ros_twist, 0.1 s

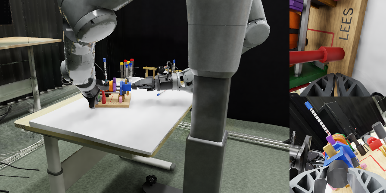R 341 -194 80, 89 46 -7, 33 -73 -60, 28. L 475 -69 26, 23 -65 -72, -46 58 -67, 0. Camera -139 736 389, 41 -85 -32, -90 -43 0

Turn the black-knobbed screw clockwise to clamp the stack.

right_twist: {linear: {x: 0.000, y: 0.000, z: 0.000}, angular: {x: 0.12, y: 0.05, z: 0.01}}
right_gripper: {position: 0.000}
left_twist: {linear: {x: -0.005, y: -0.002, z: -0.005}, angular: {x: 0.00, y: 0.00, z: 0.00}}
left_gripper: {position: 0.000}
